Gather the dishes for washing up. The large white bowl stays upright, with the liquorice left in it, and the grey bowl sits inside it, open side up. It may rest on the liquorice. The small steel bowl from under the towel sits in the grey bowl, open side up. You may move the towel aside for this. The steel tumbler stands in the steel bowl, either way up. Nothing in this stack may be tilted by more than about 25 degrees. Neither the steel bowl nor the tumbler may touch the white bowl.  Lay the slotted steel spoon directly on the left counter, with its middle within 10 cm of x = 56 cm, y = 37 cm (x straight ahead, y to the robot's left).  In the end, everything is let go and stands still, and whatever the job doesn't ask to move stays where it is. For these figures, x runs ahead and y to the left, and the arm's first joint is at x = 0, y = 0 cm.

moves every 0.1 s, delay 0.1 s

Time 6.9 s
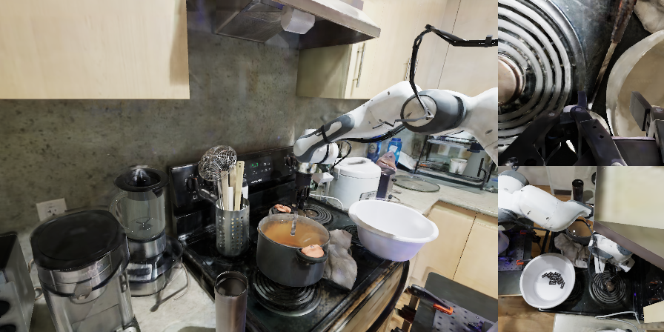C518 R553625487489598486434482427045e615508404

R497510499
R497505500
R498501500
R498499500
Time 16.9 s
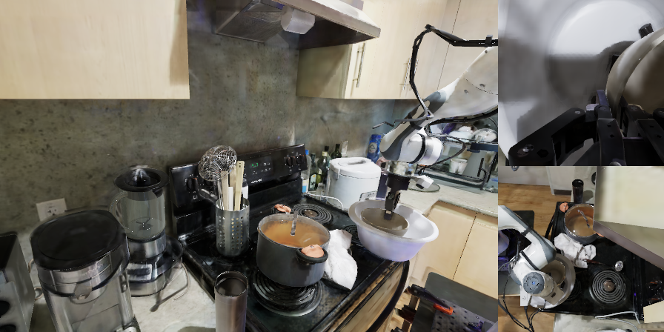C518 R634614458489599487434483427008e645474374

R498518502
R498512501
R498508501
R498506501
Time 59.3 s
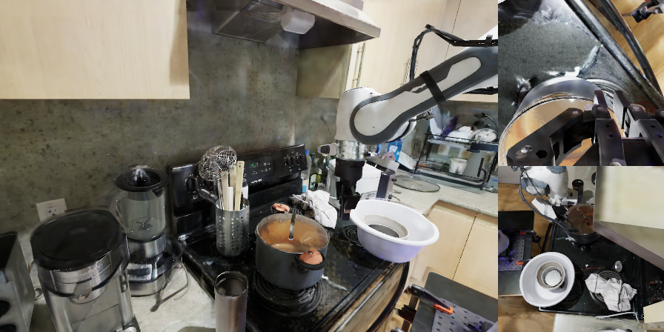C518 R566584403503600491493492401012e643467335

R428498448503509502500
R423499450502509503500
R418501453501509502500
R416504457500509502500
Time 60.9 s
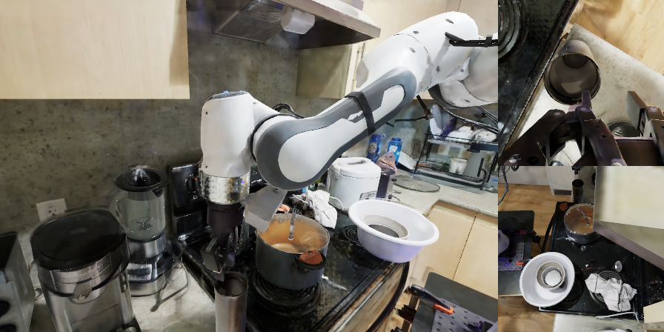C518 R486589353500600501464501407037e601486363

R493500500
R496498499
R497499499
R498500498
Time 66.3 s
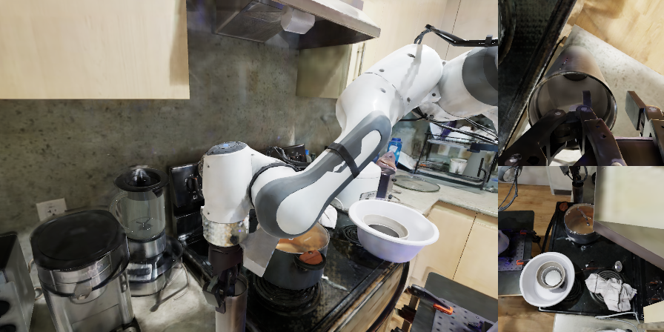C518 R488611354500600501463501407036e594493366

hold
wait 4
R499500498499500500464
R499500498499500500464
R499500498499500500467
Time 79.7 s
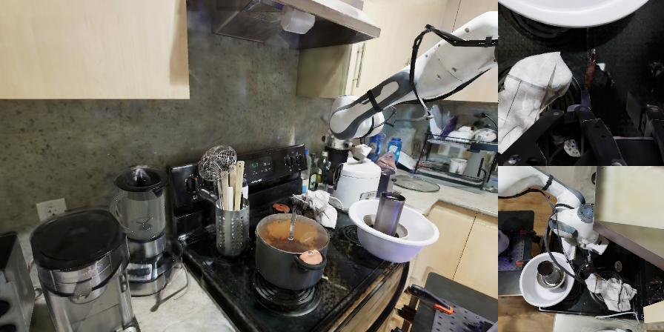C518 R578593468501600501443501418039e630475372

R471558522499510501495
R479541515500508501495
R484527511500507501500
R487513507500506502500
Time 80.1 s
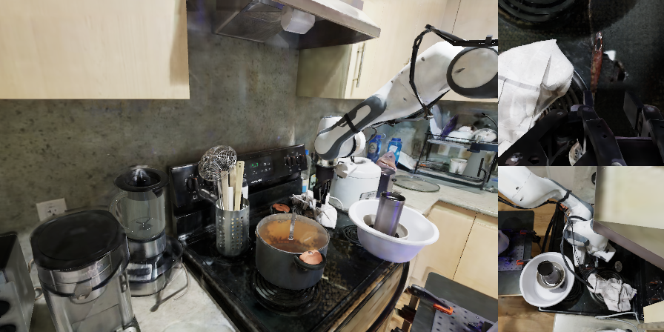C518 R572610473502600500438501422033e621484383

R489504505500505502500
R491500503500504502500
R492499502500504502500
R492500501500504502500
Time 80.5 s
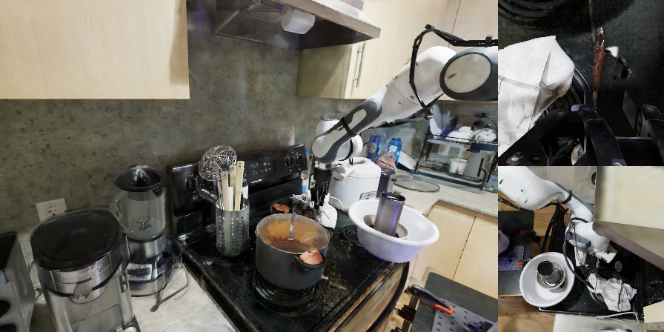C518 R571612474502600500436501423032e619485384

R492501501499503502500
R492501501499503502500
R493501501499503502500
R493501501499503502500
R493501500499503502500
R493501501499503502500
R493501501499503502500
R493501501499503502500
R493501500499503502500
R493501500499503502500
R494502501
R496502501
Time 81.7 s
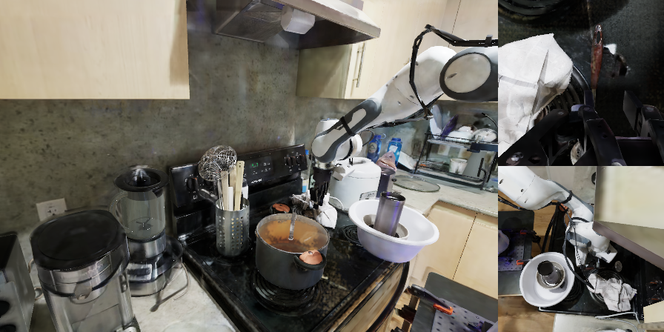C518 R570611474501600500436501423032e619485384

R496502501
R496502501
R496501501
R496501501
R497501501
R498501501
R498501501
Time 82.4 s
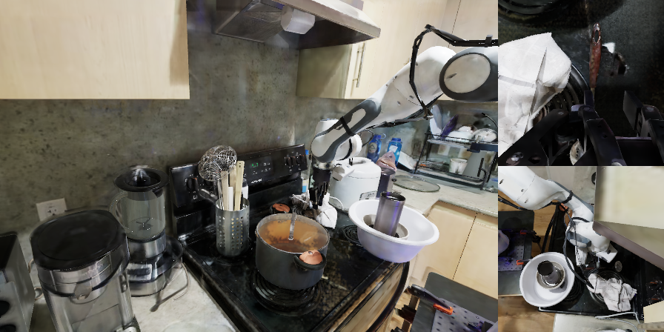C518 R570612474500600500435500424032e619486384

R498501501
R499501501
hold
hold
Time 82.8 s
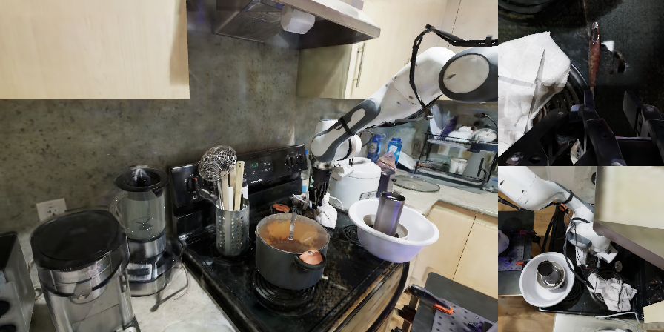C518 R569612474500600500434500425032e619486385

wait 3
R501507500
R501515500
R503532501
R503546503501501500500
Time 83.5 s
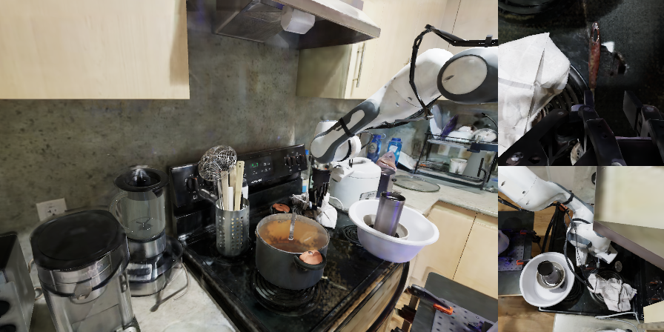C518 R569614474500600499434499425032e619487386

R504553503
R504555503
R503547502
R501538502
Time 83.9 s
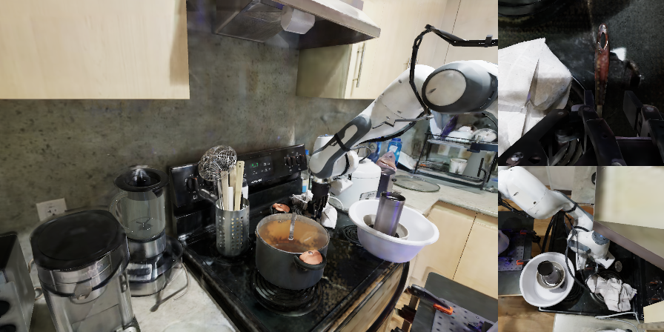C518 R571629475501600499433500426032e615493391

R500528503
R498522504
R498516504
R499513504
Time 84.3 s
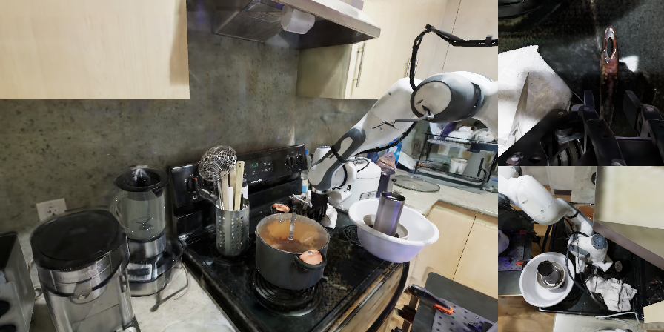C518 R571638474501600499432500426032e613498395

R499508503
R499504503
R500502503
R500502502
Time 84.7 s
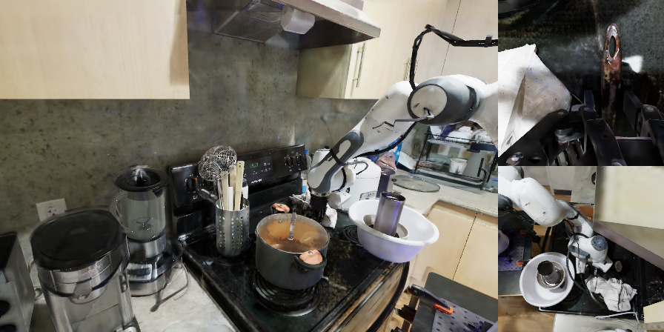C518 R571640475500600499432500426032e613499396

R500502502
R500502502
R500502502
R500502502
R500502502
R500502502
R501502501
R501502501
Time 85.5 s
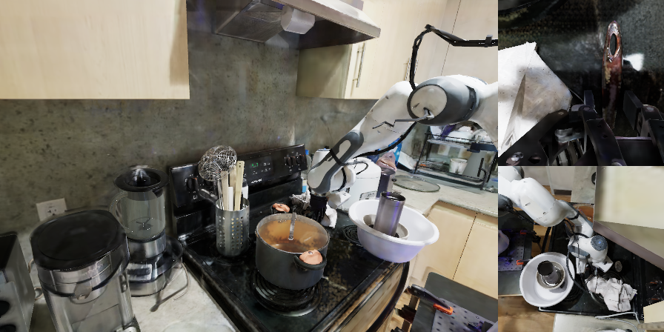C518 R571640475500600500432500426032e613499396

R501502500
R501502500
R501502500
R501502500
R501502500
R501502500
R501502500
R501502500
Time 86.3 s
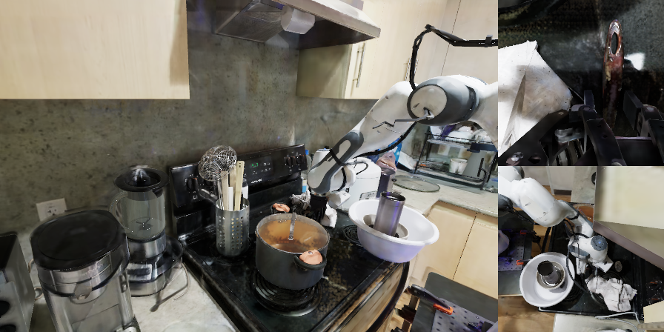C518 R570640475500600500433500426032e613499396

R501502500
R501502499
R501502499500501500468
R501502499500501500468
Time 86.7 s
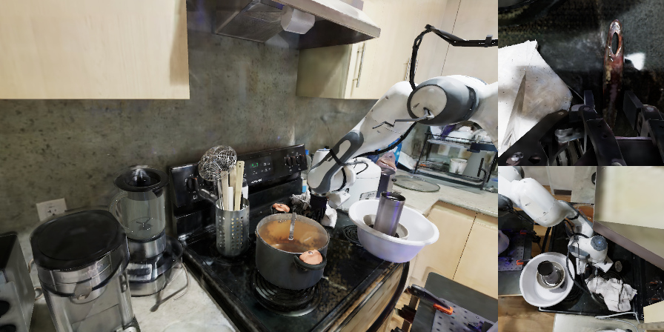C518 R570640475500600500433500426029e613499396

R502502499500501500472
R501502498499500499482
R500502497499500499486
R500502497499500499486
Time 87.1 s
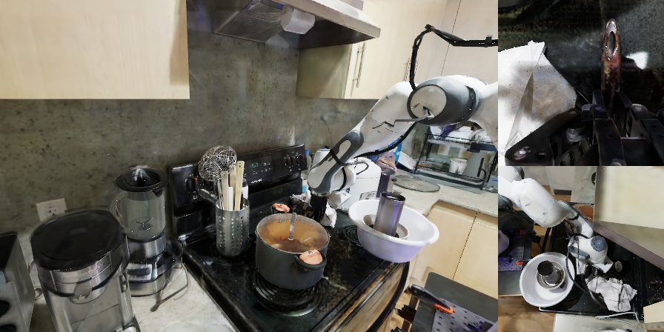C518 R571640476499600500433500426015e613499396

R500502497499500499486
R500502497
R500502497
R500502497
R500502497
R501495497
R501487496
R503469496
R504451495
R507425493
R510406491
R512395485499501498490
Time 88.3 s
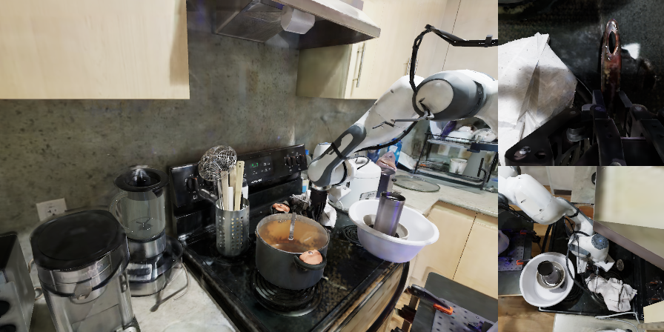C518 R570631477498600501433499426015e615495393

R513393478
R507404460499502497490
R500416444499502497490
R489435426499503496490
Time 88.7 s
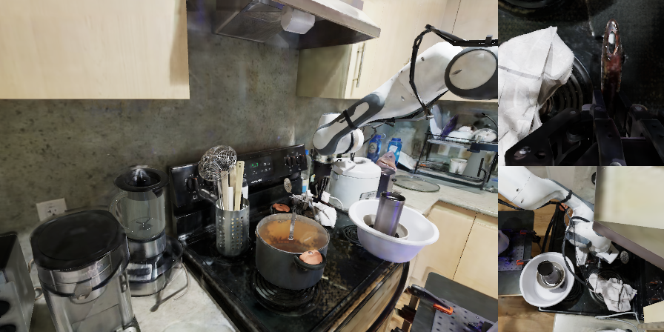C518 R569603475497600500433498425015e622483383

R481448414500503496490
R477459408500503496490
R476465407500503496490
R476471410500503496490
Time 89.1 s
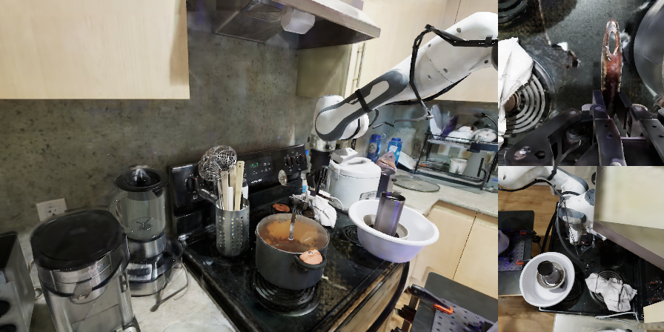C518 R557589452497600499433497426015e627474368

R475475413501504496490
R471480417501504496490
R469485420501504496490
R466490424502504496490
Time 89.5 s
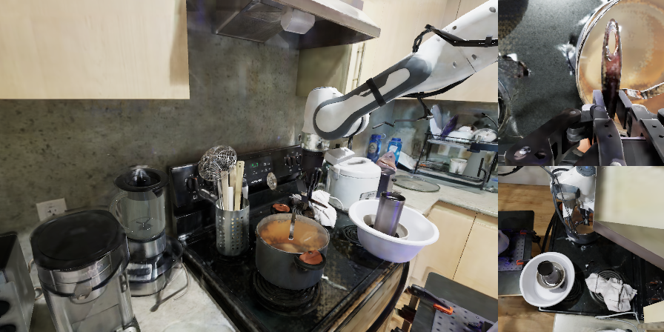C518 R545584430497600498433497426015e629471360

R464493427502504496490
R462495429502504496490
R460496431502504497490
R457499435502504497490
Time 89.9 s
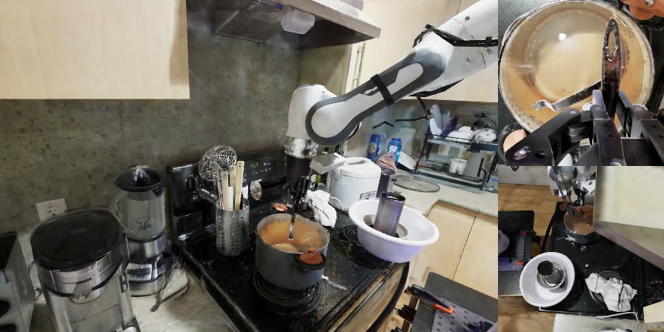C518 R528584404497600497432496427015e627471355

R453501439503504497490
R447508444503504497490
R443515447503504497490
R440526453503503497490
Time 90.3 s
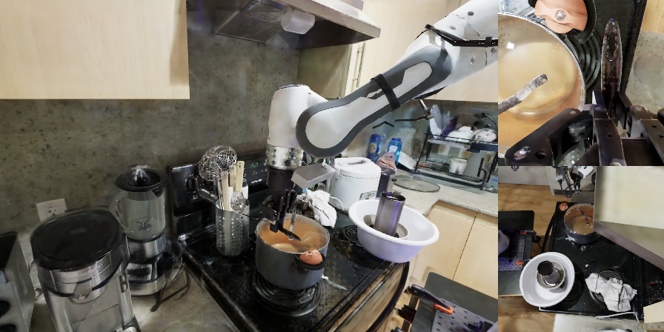C518 R513586384498600497432497427015e619474354

R438535457503503497490
R437545464503503498490
R437551468503503498490
R444560475503503498490
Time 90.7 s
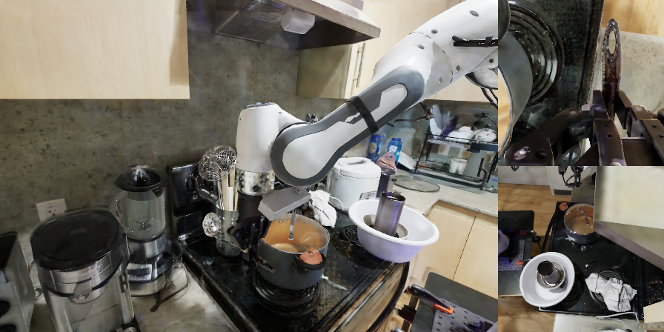C518 R498596371499600497432497427015e607480356

R450567479503503498490
R463574488503503499490
R474578496504503499490
R485570503504503499490
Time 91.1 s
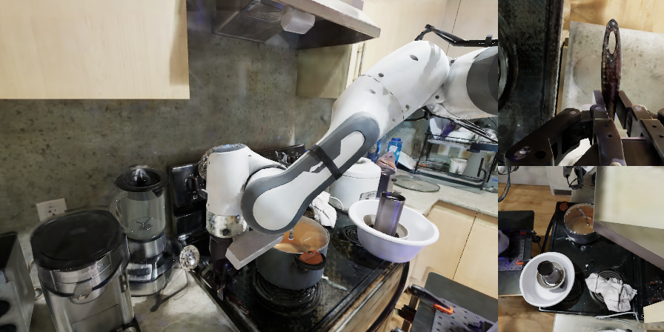C518 R485617362499600496431497427015e591494359

R491559506505503499490
R493538506505502499490
R494521505505502499490
R494505504505502499490
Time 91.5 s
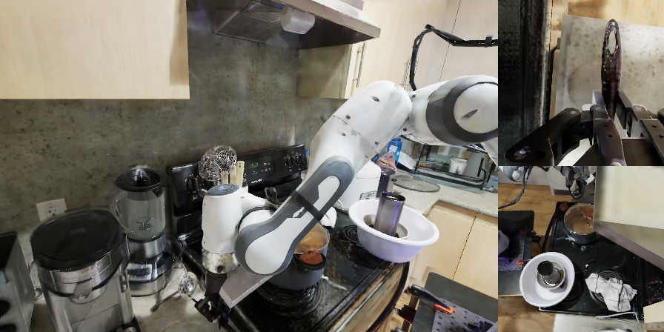C518 R484638362500600495431496428015e582505361

R496497504506502500490
R497493505506501500490
R499493505506501499490
R500493505505501499490
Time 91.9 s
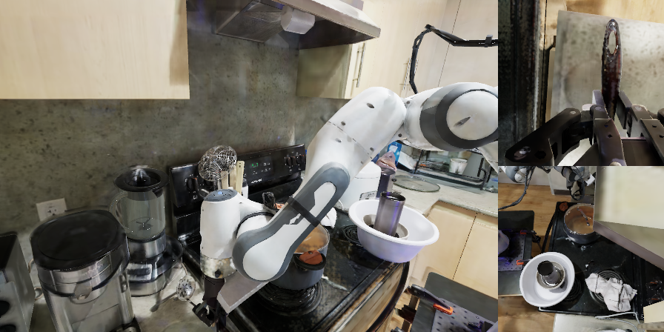C518 R482639362499600495431496428015e581507361

R500493505505502499490
R501493505505502499490
R501494504505502499490
R501494504505501499490
R501494504505501499490
R501494504505501499490
R501494504505501499490
R501494504505501499490
R501494503505501499490
R502494502503501499490
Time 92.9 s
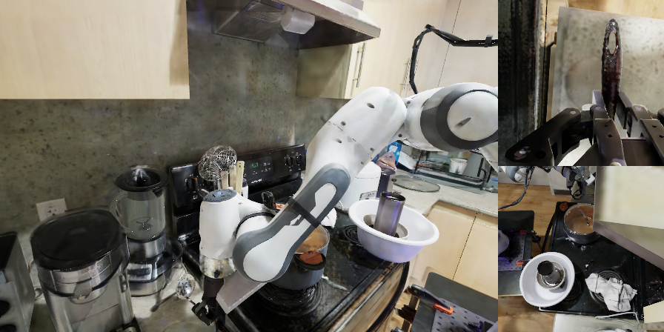C518 R482639363499600498430498428015e581507361

R503494501
R504494502
R504495503
R504495503
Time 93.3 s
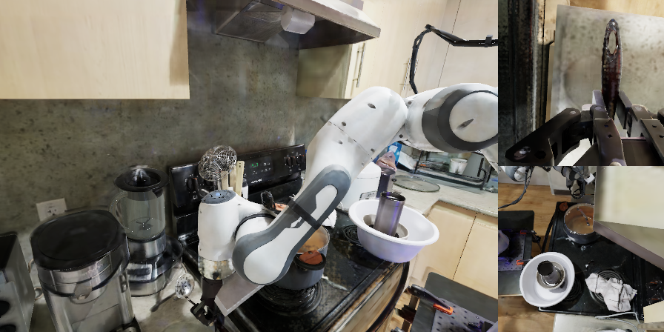C518 R481639363499600499430499429015e580507360

R504495502
R505495501
R505496500
R505496500
R505497500
